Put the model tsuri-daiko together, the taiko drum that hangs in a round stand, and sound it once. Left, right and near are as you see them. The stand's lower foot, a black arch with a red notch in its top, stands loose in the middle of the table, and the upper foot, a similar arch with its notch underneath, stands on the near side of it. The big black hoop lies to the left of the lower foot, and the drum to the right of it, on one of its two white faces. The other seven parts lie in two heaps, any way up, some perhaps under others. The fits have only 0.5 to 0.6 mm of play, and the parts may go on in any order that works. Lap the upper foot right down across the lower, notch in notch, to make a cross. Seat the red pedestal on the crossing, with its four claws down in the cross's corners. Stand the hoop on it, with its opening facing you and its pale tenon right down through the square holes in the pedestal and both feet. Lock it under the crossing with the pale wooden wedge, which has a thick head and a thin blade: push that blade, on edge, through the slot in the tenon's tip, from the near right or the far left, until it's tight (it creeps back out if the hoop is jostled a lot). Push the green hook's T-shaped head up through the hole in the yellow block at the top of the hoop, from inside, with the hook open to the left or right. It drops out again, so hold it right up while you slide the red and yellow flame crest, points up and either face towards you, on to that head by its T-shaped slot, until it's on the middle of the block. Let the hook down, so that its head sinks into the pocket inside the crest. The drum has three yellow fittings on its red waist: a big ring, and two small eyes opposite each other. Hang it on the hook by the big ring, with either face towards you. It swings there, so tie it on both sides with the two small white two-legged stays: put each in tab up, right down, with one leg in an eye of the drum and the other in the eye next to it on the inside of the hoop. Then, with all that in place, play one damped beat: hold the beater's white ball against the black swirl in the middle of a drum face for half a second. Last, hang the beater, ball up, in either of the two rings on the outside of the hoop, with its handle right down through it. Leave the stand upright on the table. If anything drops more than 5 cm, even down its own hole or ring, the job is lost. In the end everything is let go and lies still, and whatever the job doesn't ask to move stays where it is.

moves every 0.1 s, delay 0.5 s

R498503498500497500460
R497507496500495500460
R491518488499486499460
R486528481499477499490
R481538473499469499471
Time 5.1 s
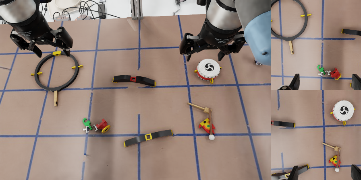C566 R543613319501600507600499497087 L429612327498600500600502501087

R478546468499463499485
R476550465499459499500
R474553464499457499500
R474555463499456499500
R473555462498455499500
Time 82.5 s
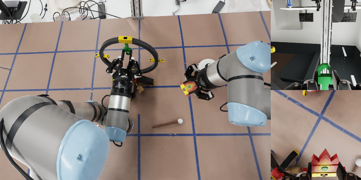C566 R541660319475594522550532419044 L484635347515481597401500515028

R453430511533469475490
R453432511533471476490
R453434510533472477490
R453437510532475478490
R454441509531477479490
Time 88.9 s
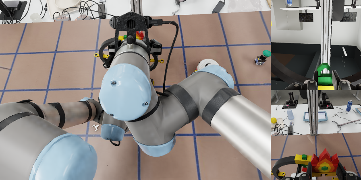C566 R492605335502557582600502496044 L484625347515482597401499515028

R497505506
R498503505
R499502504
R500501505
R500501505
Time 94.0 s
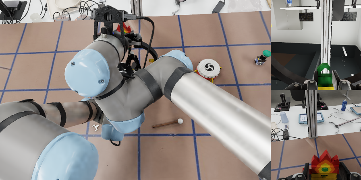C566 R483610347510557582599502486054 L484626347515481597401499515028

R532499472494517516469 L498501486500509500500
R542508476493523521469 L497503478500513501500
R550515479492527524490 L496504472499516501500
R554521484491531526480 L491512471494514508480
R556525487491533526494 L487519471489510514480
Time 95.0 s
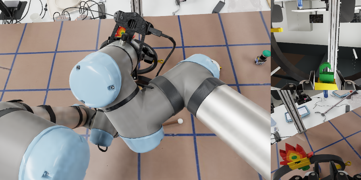C566 R496609333516566574590521461023 L483628341528484595404497527039

R557544504493540525500 L471541478474502533500
R556546506493540524500 L472541478474504531500
R556547508493541524500 L472540478474506530500
R555549510493542523500 L472540478473508529500
R555550511493542522500 L472539478473509528500
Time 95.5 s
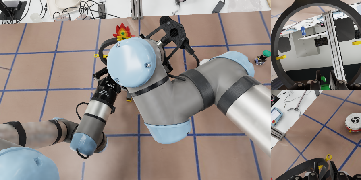C566 R513619331522577560560538430023 L476639334530513594408476533019

R554552512493543521500 L472539477472511526500
R554552512493543520500 L472539477471512525500
R553552513494544519500 L472540476470514523500
R553552513494544519500 L471539477470515522500
R553552514494545518500 L471540476469517520500
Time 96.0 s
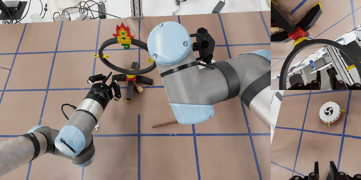C566 R530633333523586545515542411023 L467651329524547585422458545019

R553552514493545518500 L470540476468518519500
R553552513493546517500 L469541475467520516500
R553551513493547517500 L469541475466522515500
R553549513492548516500 L468542474465523512500
R553549512492548516500 L468542474464524509500
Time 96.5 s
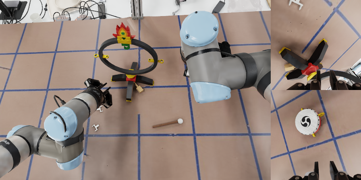C566 R546648337521593529466535413023 L459664322517575563441456568019

R552547511492548515500 L472537477468521506500
R552546510492549514500 L476531480472518504500
R545539508492542512500 L484521486481513502500
R538532506493536510500 L490513491488508501500
R526522504495525507500 L495506495494504500500
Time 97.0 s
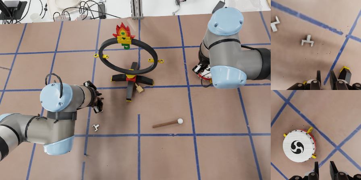C566 R562664341513598513424519438023 L449677315511595531464475590019

R516513502497515504500 L497503498497502500500
R509507501499508502500
R504503501500504501500
R502501501
hold
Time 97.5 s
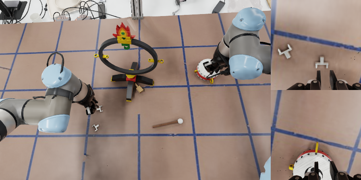C566 R577676343503600502402503478023 L442686310509600503481498598019

hold
hold
hold
hold
R500505498 L499504500
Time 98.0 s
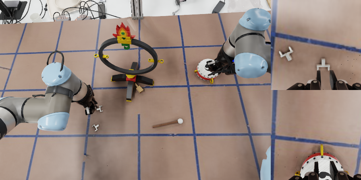C566 R580679344500600500401500488023 L442687309509600501483500598019

R500509497 L498508500
R500518494 L496519499500498500500
R500527491 L494529497
R501531491 L495534497500497500500
R501534492 L495536497
R501530494 L497532498
R500526496 L499527498
R500519498 L500520498
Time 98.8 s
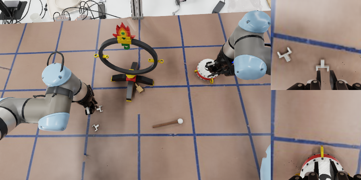C566 R580681343500600500401500489023 L441688310509600502482500598019

R500513499 L500514498
R500508500 L500509498
R500504500 L500505498
L500503499
L500502499
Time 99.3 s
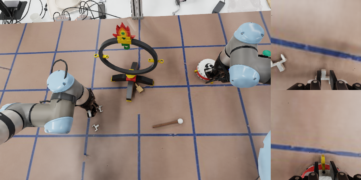C566 R580690341500600500401500489023 L440697309509600502480499598019

R500500500499499500477 L500501499499500500480
R500500500499499500477 L500501499499500500480
R500500500499500500477 L500500499500500500480
hold
R500499500500500500487 L500498500500500500493
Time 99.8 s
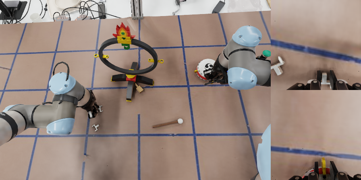C566 R580692341500600500401500489023 L440700309509600502480500598019

R500499500500500500495 L500496500500500500493
R500499500500500500494 L500490500500500500493
R500499500500500500494 L500484501
R500498500 L500482502
R500497500 L500481502
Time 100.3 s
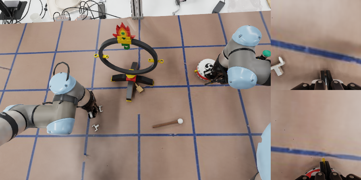C566 R580693341500600499401500488006 L440700309509600502480500598007

R500493500 L500486502
R500489501 L500490501
R500488501 L500494501
R500488501 L500496501
R500491500 L500497502
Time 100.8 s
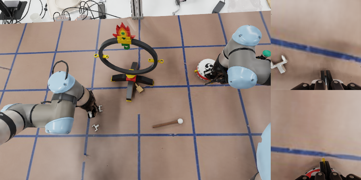C566 R580693341500600499401500488006 L440697308509600501480501598007

R500494500 L500497502
R500497500 L500498502
hold
hold
hold
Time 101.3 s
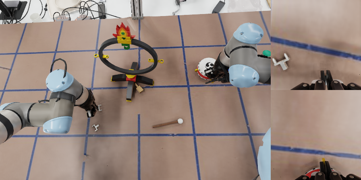C566 R580690341500600499401500488006 L440695308509600501480501598007

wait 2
R498499499501498499494 L500499500501502499493
R497498497502496499494 L500497501501504499493
R490494490504488496494 L500490505504512496493
R483490483506481494494 L500484508506519494493
R475486477509473490494 L500476513509526492493
R470483473511468488494 L500471516511532491493
R467481472512465486494 L499467519513535491493
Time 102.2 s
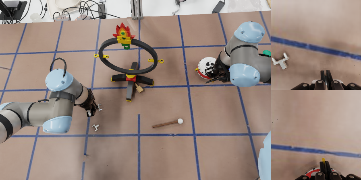C566 R580689341500600499401500488006 L440695309509600502480500598007

R465480472512463485494 L499464522515537491493
R465480473511463484494 L499462525517538491493
R464479474511463483494 L499461526519538492493
R464479476511463483494 L499460527520538493493
R463479477511463482494 L499460528522537494493
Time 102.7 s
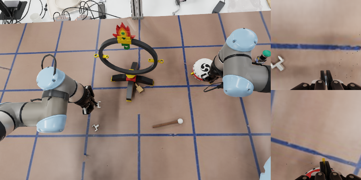C566 R574685336507599507406509468006 L440689312516598506501494600007

R462478479511463481494 L499459528523537495493
R461477480511463480494 L499459529524537495493
R461477482511464479494 L499459529525536497493
R460477483511465478494 L499460528526536497493
R460477485511466478495 L499460527527535499493
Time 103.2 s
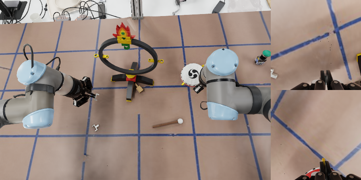C566 R564679329518595524428529437006 L440678320530594514537475589007

R460477487511467477495 L499461527528534499493
R460477489511468477494 L499461525530534500493
R460476490511469476494 L499462525531533501493
R459477492511469475495 L499463523532532502493
R458476493512470474495 L499463521533532504493
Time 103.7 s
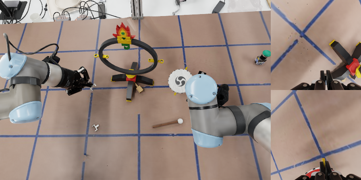C566 R552672323524587543464549421006 L440666328542588524565453560007

R457476495512471474495 L499464519534531505493
R456476496512472473494 L499465516534530506493
R456476498512474473495 L499467514535529506493
R456476499512475473494 L499468511536528507493
R456476501512477473494 L499471507536527508493
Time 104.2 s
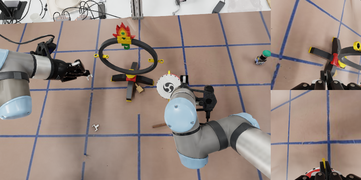C566 R539664321527575561505562422006 L440654336552579533579441517007

R457476502512478473495 L499473504537526509493
R457476503512480473495 L499475500537525510493
R457476504512481473495 L499476497537525510493
R456475505512483473495 L500479492537523511493
R455475506513484473495 L500481489538523512493
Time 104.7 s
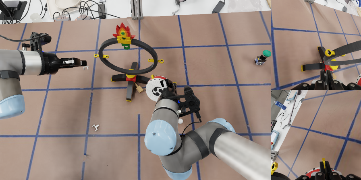C566 R526657320525558577544564437006 L440644341561568542580447470007

R453474508513485472495 L500485488533519510493
R452474509513486472495 L500488489528515509493
R451473510513488472495 L500493492519510506493
R450473511513489472495 L500496495511506504493
R450473512513490472495 L500498497506503502493
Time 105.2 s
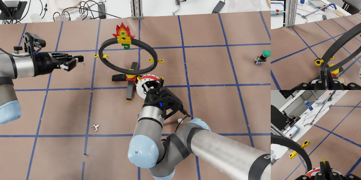C566 R513649322522541588573554457006 L440636341567556549570474434007

R449473512513492473495
R449473513512493473495
R449473514512495474495
R454476519510496477495
R460478523509497480495
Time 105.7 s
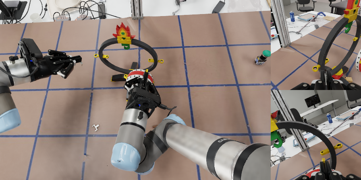C566 R499640325518523596591534475006 L440632339570547553561499420007

R472485523506498486495
R482491522504499490495
R490496516502499494495
R496499511501500497495
R498501506
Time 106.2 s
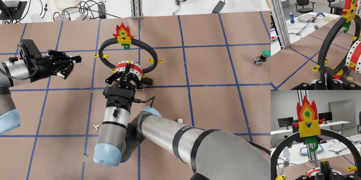C566 R484631330515506599598510485006 L440632338571547553560501420007

R500502503
R500502502
R500502501
R500502501
R500502501
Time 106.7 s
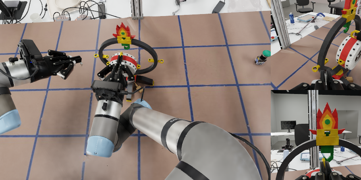C566 R478628336514501599599501486006 L440632338571547553560500420007

hold
hold
hold
hold
hold
R500499503
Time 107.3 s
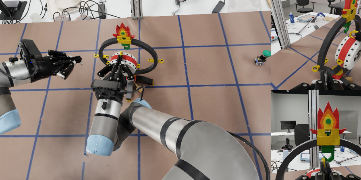C566 R478628336514501599599501486006 L440632338571547553560500420007

R500499506
R500499513501500500495
R500500520502500500495
R501500523
R501500524
R502500520
R503500515
R506500509
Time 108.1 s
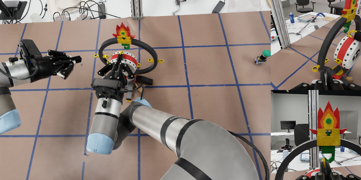C566 R478628338514501599599501486006 L440632338571547553560500420007

R508500505
R509500502
R511500500
R509500499
R507501499
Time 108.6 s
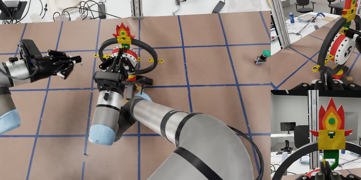C566 R479628344514499599599501486006 L440632338571547553560500420007

R505503499
R503504499
R502504499
R501505499
R500504500
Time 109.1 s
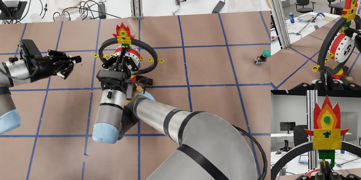C566 R481629345514499599599501486006 L440632338571547553560500420007

R500503500
R500502500
hold
hold
hold
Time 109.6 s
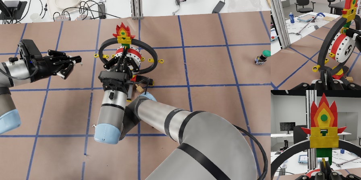C566 R482630345514499599599501486006 L440632338571547553560500420007

hold
hold
R500500500501500500514
R500500500501500500510
R500500500501500500509
R500500500500500500509
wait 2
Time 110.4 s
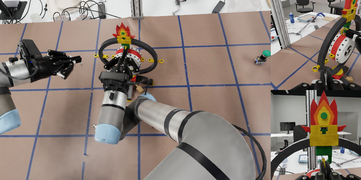C566 R482630345514499599599501486006 L440632338571547553560500420007

hold
hold
hold
hold
hold
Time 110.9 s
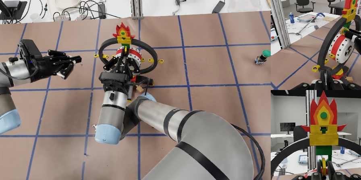C566 R482631345514498599599501486015 L440632338571547553560500420007

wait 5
R500500499
R499500494
R498500488
R498501481500499499500
R498502475499499497500
R505508473494498488525
R512513473490497480525
R522520473484495469525
R528526474480494461525
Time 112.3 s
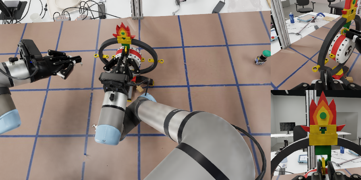C566 R482631344514499599599501486015 L440632338571547553560500420007

R534530475476492457514
R537533475474490455500
R538535475472489456500 L503501499499500502493
R539535475471487457500 L506502499499499504493
R538535475470486460500 L517504498498497510493
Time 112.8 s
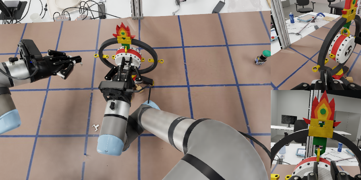C566 R485633336512504599598485489032 L440632338571547553560500420007

R538535475469485463500 L526505497498495516493
R538535475469485466500 L536506497499491520493
R537534475469484469500 L543506496501488522493
R537534474468483472500 L546506496505484520493
R538534474468482474500 L547505496508482517493
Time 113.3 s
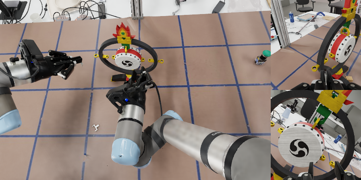C566 R495642328509527596582443508040 L441633338570548553560501420007

R539535473466480477500 L547505496512480512493
R540536472465479479500 L546505496515479508493
R541537471464477483500 L545504496518478502493
R541538470463476486500 L545504495520477497493
R542538469463475490500 L545504494522477491493
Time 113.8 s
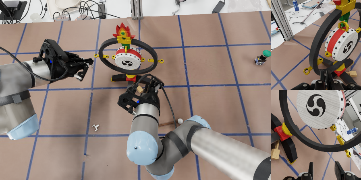C566 R506652321509554584554427542040 L451635337554561558566513426007

R542538469463475494500 L545504494523477486493
R542537468465475499500 L545504493524477481493
R541536469466475502500 L545504493524478476493
R541536469468476507500 L548505493523479472493
R540535469469477511500 L551506492522481469493
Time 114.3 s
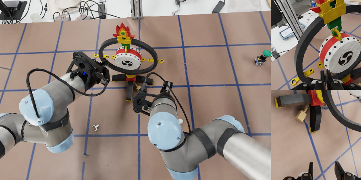C566 R518663313506580560526441576040 L465637336535553577579529445007

R540534470472479515500 L557508491518485472493
R539534470474480518500 L563510490515488476493
R534529474478483518500 L556510491510492483493
R529525478482486517500 L548509492506495489493
R519517485488491513500 L533506494504497494493
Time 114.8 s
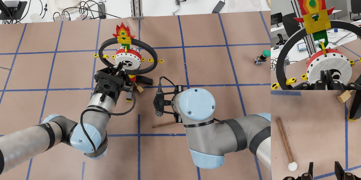C566 R531674304496596528503473596040 L479638335522527594594521472007

R512511490493494508500 L520504496502499497493
R506506495496497505500 L511502498
R503503497498499502500 L505501499
R501502498 L503500500
hold
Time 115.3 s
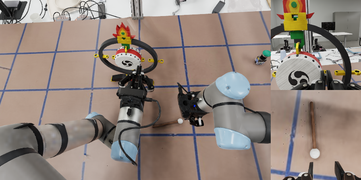C566 R542684296477597500485497599040 L496641332515510598599502485007

hold
hold
hold
hold
hold
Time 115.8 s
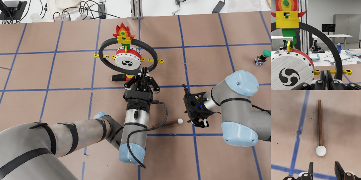C566 R544686294472596495482500598040 L500642331514508599599501485007

R497503500 L500499504
R494507499 L500498507
R489516498 L501495516
R484523496 L502492525
R483528496500499499500 L503491530
R483530496 L504491533
R486527497 L503494530
R490523498 L503497526
R493517499 L502499519
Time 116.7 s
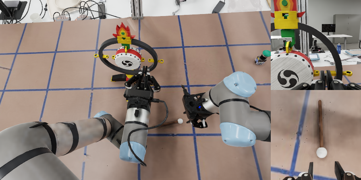C566 R543688294472596494482501598040 L500641333514508599599501485007

R496511499 L501501514
R498507499 L500503509
R499504500 L500504505
L500505503
L500505501
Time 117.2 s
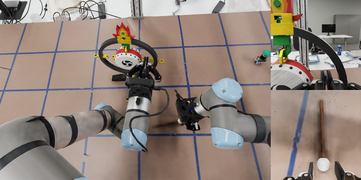C566 R539696293473596494482501598040 L501639341514508599599500485007

R500500500501500500460 L500504501
R500500500501500500460 L500503501
R500500500501500500460 L499502500
hold
R500497500500500500471
